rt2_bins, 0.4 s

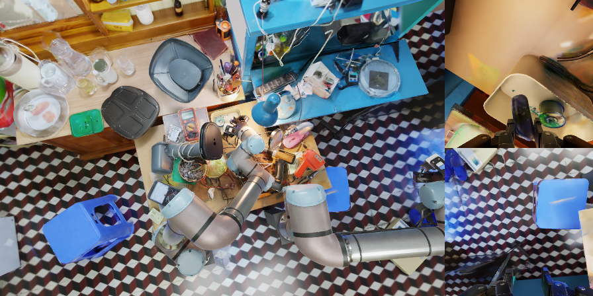R 133 -716 400, 20 -16 -97, 20 97 -12, 37. L 603 -96 100, 63 13 -77, -50 83 -26, 26. Camera 258 53 1395, 17 -4 -98, -25 -97 0

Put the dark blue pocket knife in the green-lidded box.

0 128 128 128 128 128 128 143 144 130 104 135 133 121 255
